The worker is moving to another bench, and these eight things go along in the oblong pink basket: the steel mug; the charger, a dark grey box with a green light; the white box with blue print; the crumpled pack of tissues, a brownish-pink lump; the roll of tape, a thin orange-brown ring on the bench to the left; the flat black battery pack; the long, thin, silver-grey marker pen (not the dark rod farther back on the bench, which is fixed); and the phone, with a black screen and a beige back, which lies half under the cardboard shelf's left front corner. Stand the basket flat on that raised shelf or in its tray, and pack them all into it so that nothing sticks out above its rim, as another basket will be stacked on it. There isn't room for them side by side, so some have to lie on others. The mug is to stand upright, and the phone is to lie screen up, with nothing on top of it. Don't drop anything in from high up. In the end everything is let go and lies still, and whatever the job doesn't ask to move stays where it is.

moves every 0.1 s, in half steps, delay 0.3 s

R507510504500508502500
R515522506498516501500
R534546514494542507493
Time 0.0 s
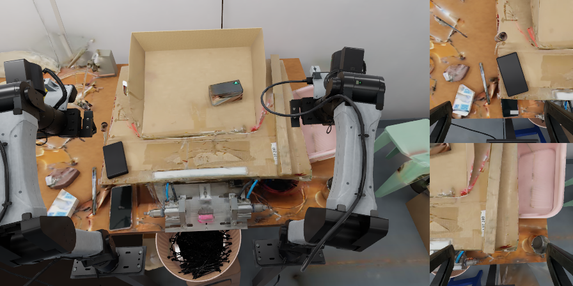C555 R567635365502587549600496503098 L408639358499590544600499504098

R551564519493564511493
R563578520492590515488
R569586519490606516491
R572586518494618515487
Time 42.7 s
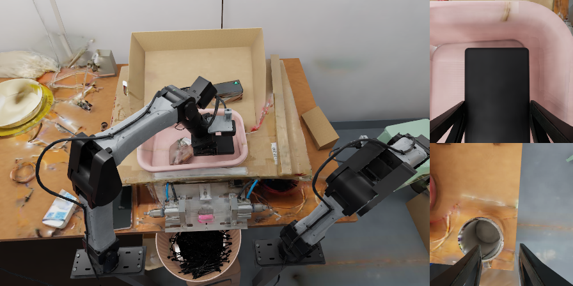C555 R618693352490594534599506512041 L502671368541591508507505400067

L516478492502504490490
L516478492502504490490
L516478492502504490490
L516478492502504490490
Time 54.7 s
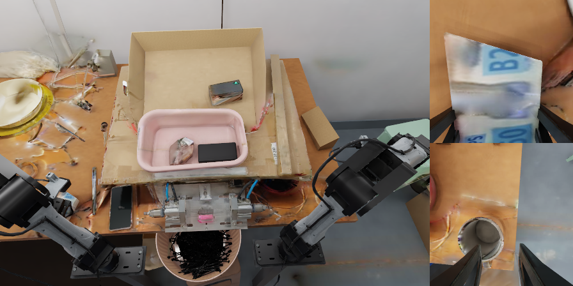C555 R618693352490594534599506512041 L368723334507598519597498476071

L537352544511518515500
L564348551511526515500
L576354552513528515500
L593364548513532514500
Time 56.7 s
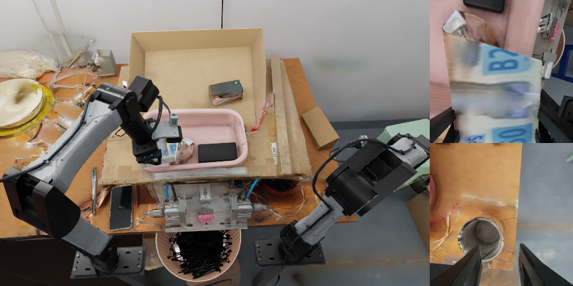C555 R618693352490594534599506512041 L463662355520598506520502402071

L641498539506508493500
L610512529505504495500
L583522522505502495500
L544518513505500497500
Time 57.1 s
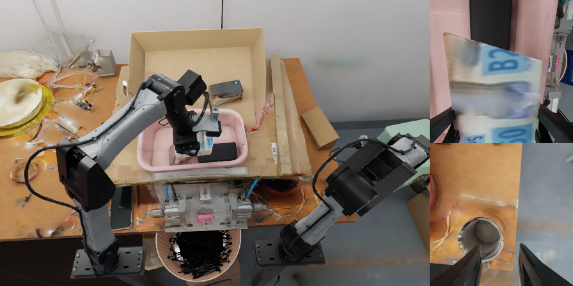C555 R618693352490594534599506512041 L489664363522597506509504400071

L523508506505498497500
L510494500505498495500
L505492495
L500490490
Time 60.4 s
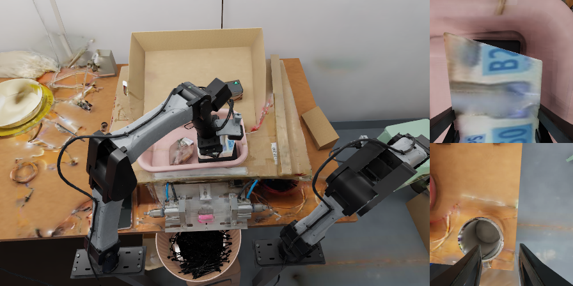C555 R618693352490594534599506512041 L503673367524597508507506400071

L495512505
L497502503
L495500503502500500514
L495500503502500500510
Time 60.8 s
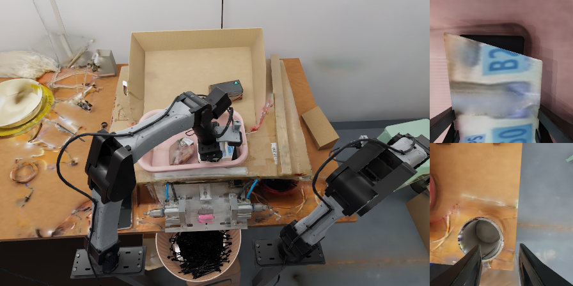C555 R618693352490594534599506512041 L503681367524597507507505400071

L495500503502500500505
L496500501
L496500501
L496500501
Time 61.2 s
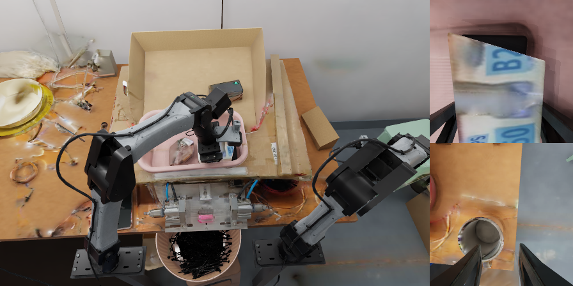C555 R618693352490594534599506512041 L503681368524597508507506400082

L502488507
L507474512
L497444512
L488426514500496498500
L442432508500488498500
L403436511501480496500
L358450506501470496495
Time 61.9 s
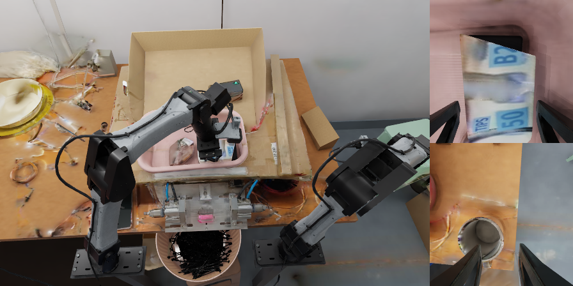C555 R618693352490594534599506512041 L502674367523597507507506400082

L342460498501464496495
L341478494499462498494
L345490495497460497500
L344500497495456497500
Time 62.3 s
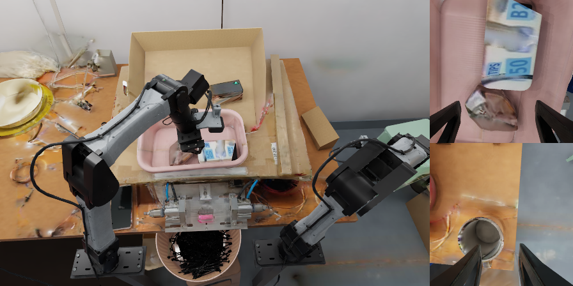C555 R618693352490594534599506512041 L485664367522597511520506402078

L345502495495454497500
L347506493495450495495
L348512491495448495495
L350522492495446495493
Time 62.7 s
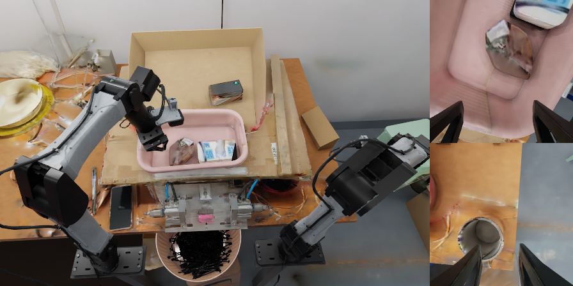C555 R618693352490594534599506512041 L456661367519597517545507411074

L351530496495446495495
L354538501498446493494
L353542503498446493500
L354544501498448491494
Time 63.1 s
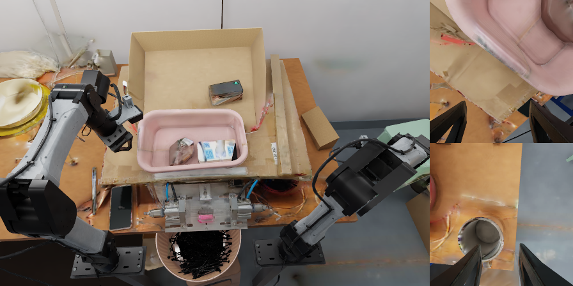C555 R618693352490594534599506512041 L428663366513597522572506431066

L354548501496448491500
L353560503495452488494
L353564503493454488500
L353558505497456489495
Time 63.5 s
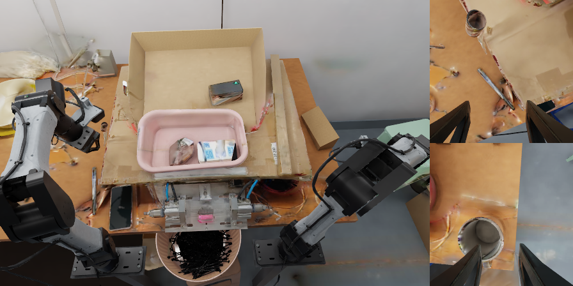C555 R618693352490594534599506512041 L401667366505596527591507460059

L349546512500458490500
L343538517504460493495
L341540517504462493500
L340544514504466493495
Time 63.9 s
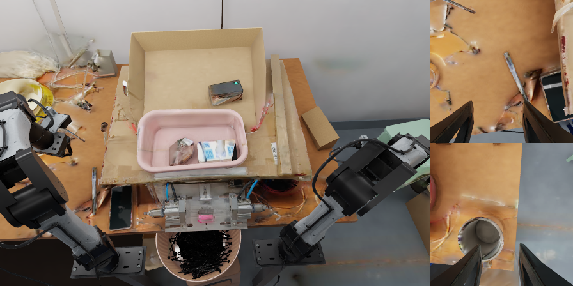C555 R618693352490594534599506512041 L376677365501597524599503486052

L340546514505468495500
L340550512505470495500
L343554509504472493500
L352562507504476493495
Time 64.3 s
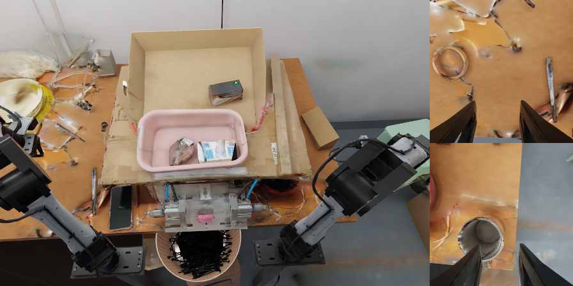C555 R618693352490594534599506512041 L349683366497597524600502508046

L358570506504478493495
L392574504504484493500
L417578504505488495500
L458566504503494495500
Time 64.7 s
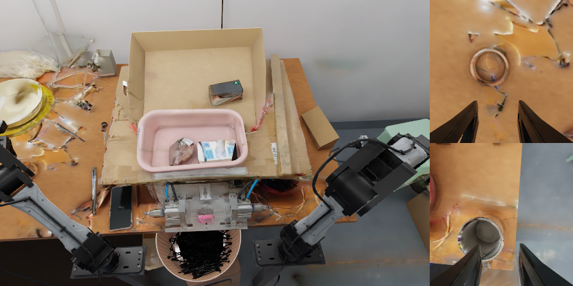C555 R618693352490594534599506512041 L323690368493597524597501523042

L481554503503498495500
L491536504503498495500
L496532501503498495500
L499532498502498492500
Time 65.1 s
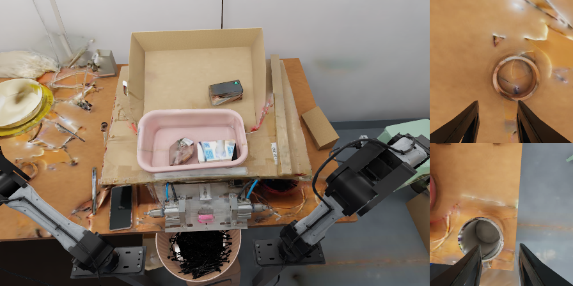C555 R618693352490594534599506512041 L311699368492597524596501529041

L501532496502498492500
L503530497500500492500
L503530495500500492500
L501526496502500492500
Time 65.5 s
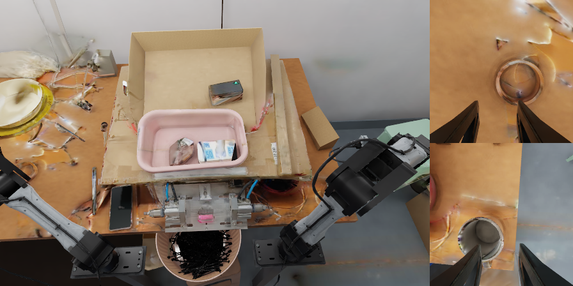C555 R618693352490594534599506512041 L310700369491596525596502529041

L501526496502500492500
L501526496502500492500
L501526496500500492500
L501526496500500492500
L499526496501500494500
L497520497
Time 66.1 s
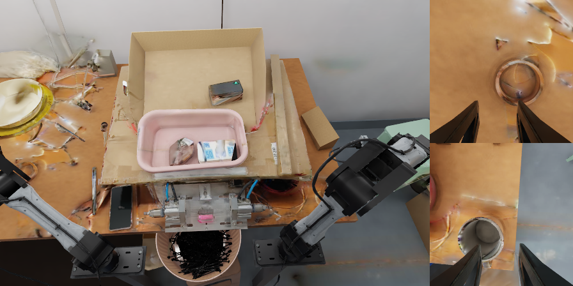C555 R618693352490594534599506512041 L310700369491596525596501529041

L497520497
L499516494
L499512496
L499514496
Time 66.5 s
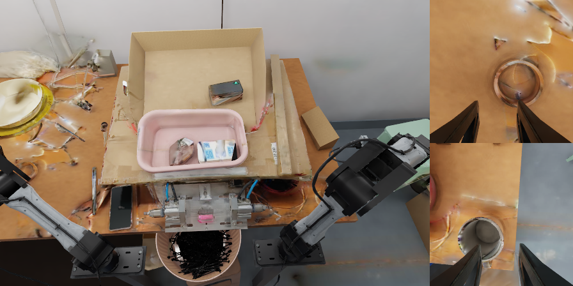C555 R618693352490594534599506512041 L310702369492597525596500529041

L499514496
L497514495
L499512496
L497512495
L497512495
L499512496
L499512496
L499512496
L495528497
L493542496
L491574496499498494500
L492600492498498491500
L496614491498500491500
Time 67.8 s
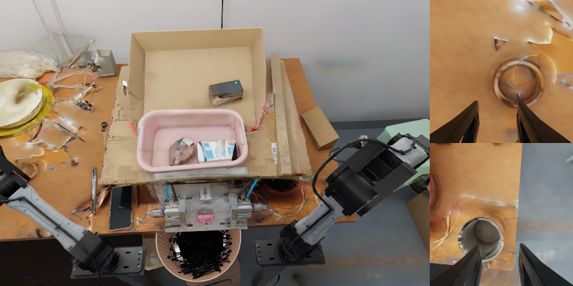C555 R618693352490594534599506512041 L310703369492596525596501529041

L505622487497500489500
L510600486497500489500
L509576490497500489500
L506552491498500491500
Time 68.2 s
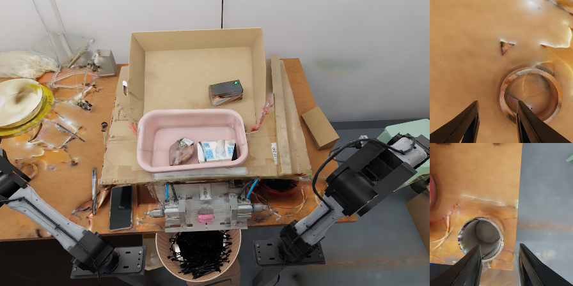C555 R618693352490594534599506512041 L307713370490596526596502529041

L504540493499500494500
L501530494
L504530491499500494500
L504530491499500494500
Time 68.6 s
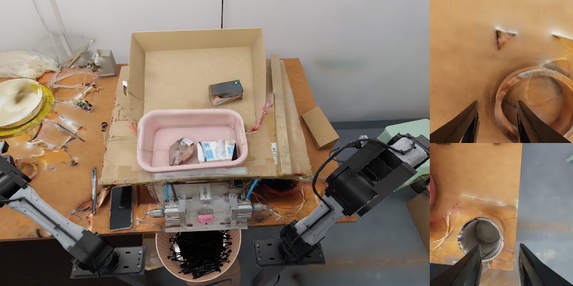C555 R618693352490594534599506512041 L308721369492596525596500529041

L504530491499500494500
L504528491499500494500
L504528491499500494500
L504528491499500494500
L504528491499500494500
L504528493499500494500
L504528493499500494500
L504526493499500494500
L505524495
L503524495
L503524495
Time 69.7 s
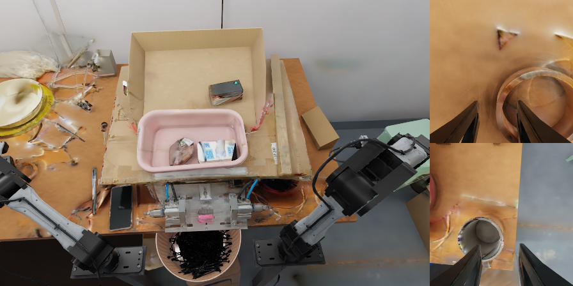C555 R618693352490594534599506512041 L308721369492596525596500530041

L503524495
L503522495
L503522495
L503522495
L503522495
L503522495
L503522495
L503522495
L503518495
L503514497
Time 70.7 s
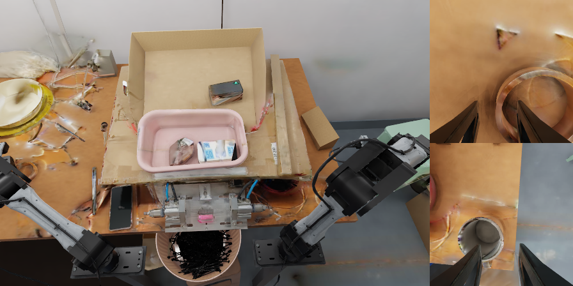C555 R618693352490594534599506512041 L308722369493596525596500530041

L503514497
L503514497
L503514497499500498494
L503512497499500498494
L503512497499500498488
L503514497499502498488
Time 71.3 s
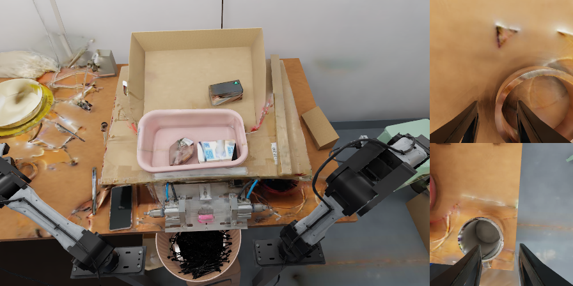C555 R618693352490594534599506512041 L308723369493596525595499530040

L503512497499502498488
L503514497499500498488
L503514497499500498488
L503514497499500498491
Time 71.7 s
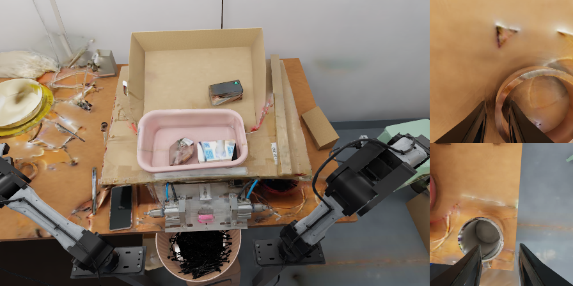C555 R618693352490594534599506512041 L308723369493596525595499530024

L503514497499500498493
L503512497499502498495
L503512497499502498495
L503512497499500498495
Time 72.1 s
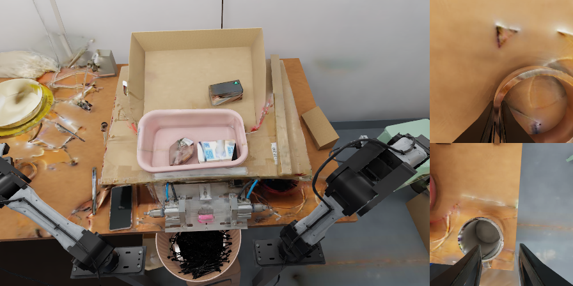C555 R618693352490594534599506512041 L308723369493596525595499530008

L496500501499500498504
L488488505
L498460508
L509434506
L546404507503500505500
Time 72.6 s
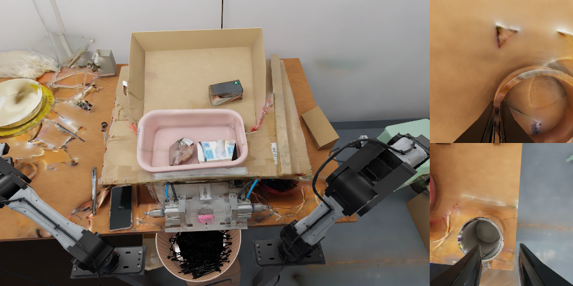C555 R618693352490594534599506512041 L308723369494597525595498530008

L582374508504500507500
L608352514507500512500
L624350524509500515500
L635368521507500514500
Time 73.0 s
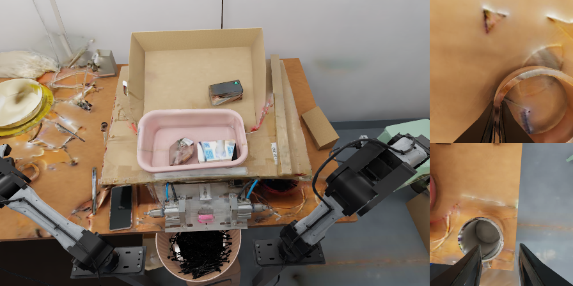C555 R618693352490594534599506512041 L314721366500598521595493530008

L639390512504498509500
L639400505502496509500
L635400504504496509500
L635398502505496512500
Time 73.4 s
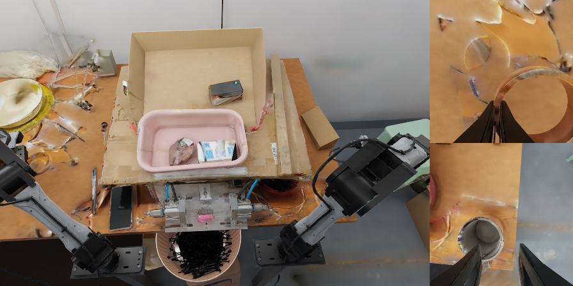C555 R618693352490594534599506512041 L336702368498597524596495527008

L638400501506498510500
L641404498504500509500
L639410497506502508500
L639412495506504508500
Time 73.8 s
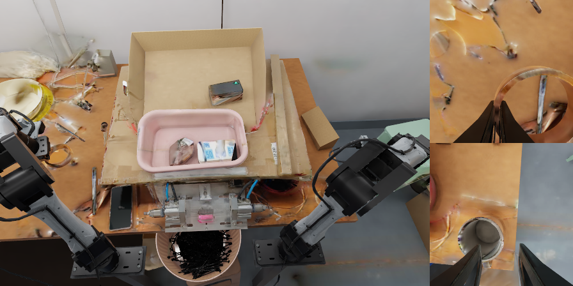C555 R618693352490594534599506512041 L360690369497597525597496525008

L640414493506506508500
L639414495509508506500
L637416495509510506500
L637420497509514504500
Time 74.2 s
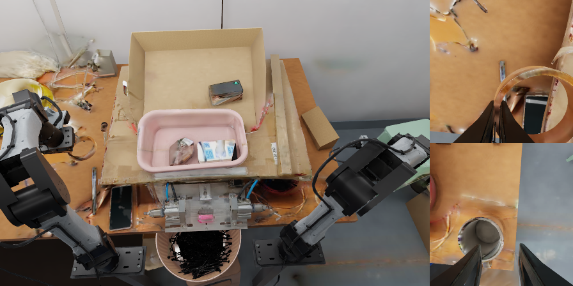C555 R618693352490594534599506512041 L386677369498597526598497517008

L637414503513516505500
L639418512519520505500
L643424513519522505500
L646444511518522502500
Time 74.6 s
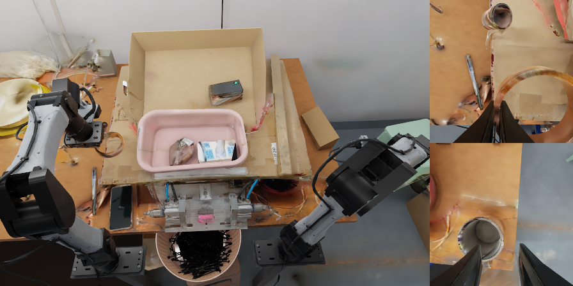C555 R618693352490594534599506512041 L412669368502597524600496504008

L647458515516522500500
L640482518513520499500
L634498523513520499500
L602512519510514500500
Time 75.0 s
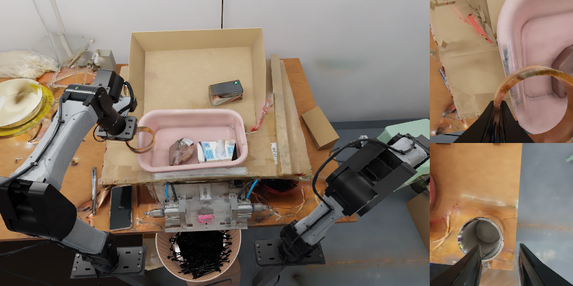C555 R618693352490594534599506512041 L439661369508596528599497485008

L576518517510510500500
L538516513510502502500
L513520505507498504500
L498514500503496505500
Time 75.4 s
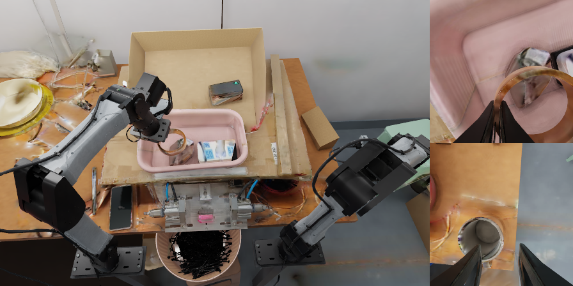C555 R618693352490594534599506512041 L461665371514595529595495470008

L496504499503496505500
L498494501505498503500
L498494501505498503500
L498494501505498503500
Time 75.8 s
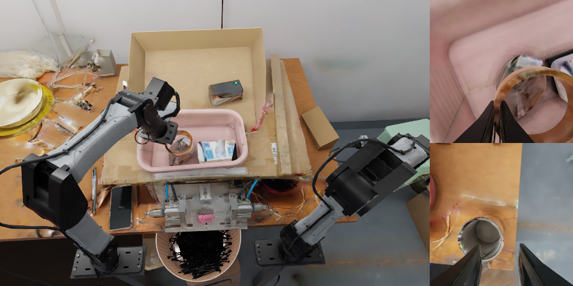C555 R618693352490594534599506512041 L464669372515594530595495469008

L498492501505498505500
L498492500505498505500
L498492501505498503500
L500492500
L498492500
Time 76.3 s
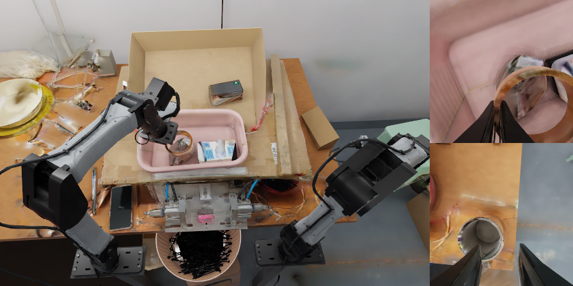C555 R618693352490594534599506512041 L464669372514594530595495469008

L498492500
L498492500
L500492500
L500492500
L500492500
L498492501
L498492500
L498492500
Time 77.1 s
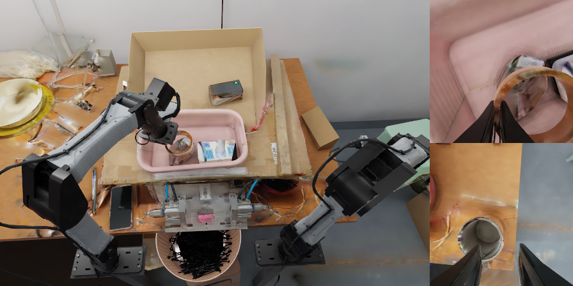C555 R618693352490594534599506512041 L464669372514594531595496470008

L500492500
L500492500
L500492500
L500492500
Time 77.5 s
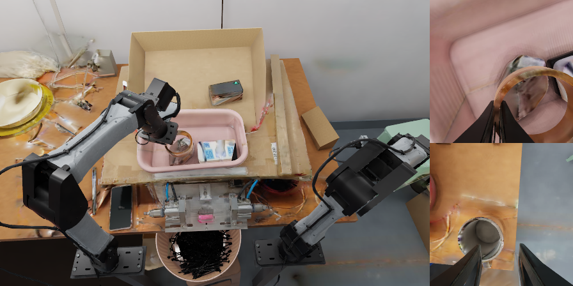C555 R618693352490594534599506512041 L464669372513594531595497470008

L500492500
L500492500
L500492500
L498492500
L496504499
L492516498
L492532498
L494538501
L494530501
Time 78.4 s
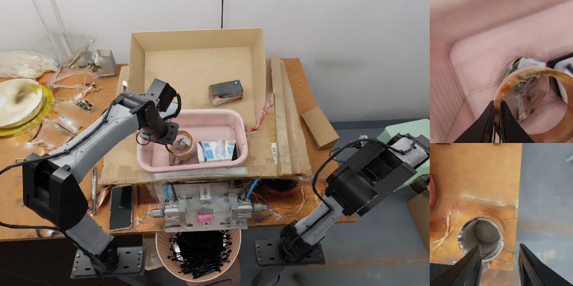C555 R618693352490594534599506512041 L464670372513594532595497470008

L492520498
L494506501
L496496501
L494494499501502502524
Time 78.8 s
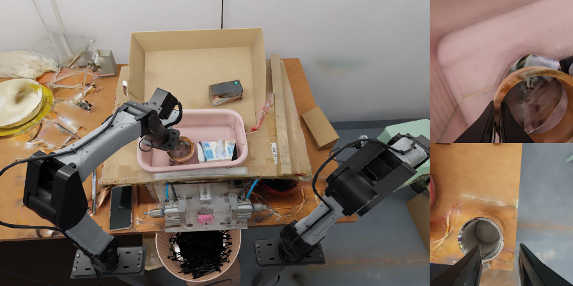C555 R618693352490594534599506512041 L464678372513594531595497470008

L494494501501502502524
L494494501502502500514
L494494501
L494494499
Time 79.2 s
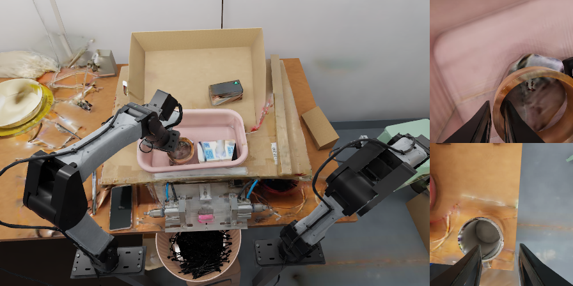C555 R618693352490594534599506512041 L464679372513594532595497470024

L496494499
L499480506
L501464513
L484428508502500500500
L471398509
L422400497505494497500
L383404490508488494500
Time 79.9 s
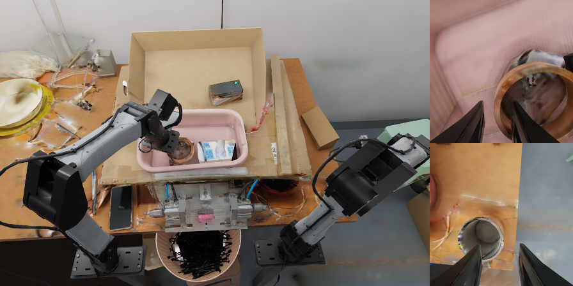C555 R618693352490594534599506512041 L464677371512595530595498470031

L355432479508482492500
L353458478508482492500
L355510470504484493500
L360550466498486493500
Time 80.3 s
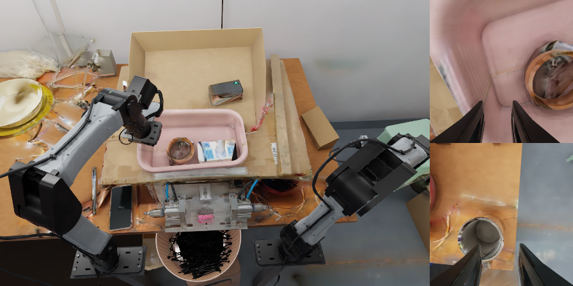C555 R618693352490594534599506512041 L448665370508595529598499479031

L367570469498486493500
L373574471500486492500
L381584473502486492505
L387590472504488493505
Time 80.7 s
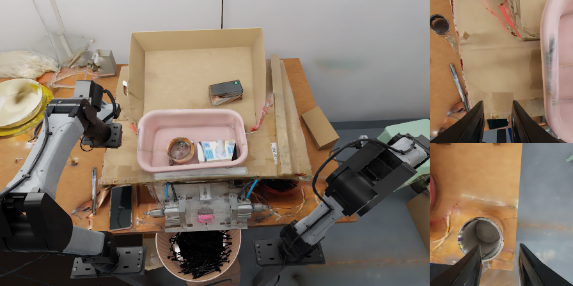C555 R618693352490594534599506512041 L421668366504594532600497497031

L407602475504492493500
L423616477502494492500
L453614480498500491500
L476602482496502491500
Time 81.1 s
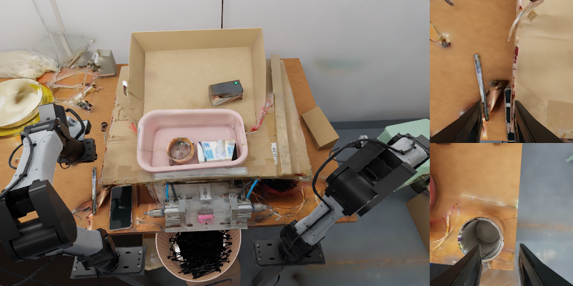C555 R618693352490594534599506512041 L398682362500594535599496512035

L494570490498504491500
L502550492500504492500
L505526497501504494500
L505514497501504494500
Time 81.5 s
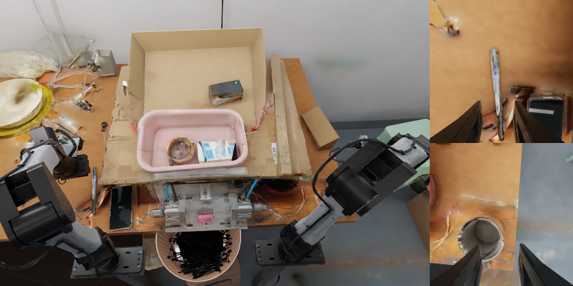C555 R618693352490594534599506512041 L388700360499594535598495517035

L504506499501504494500
L504504499501504494500
L504504499499504494500
L502504499499502494500
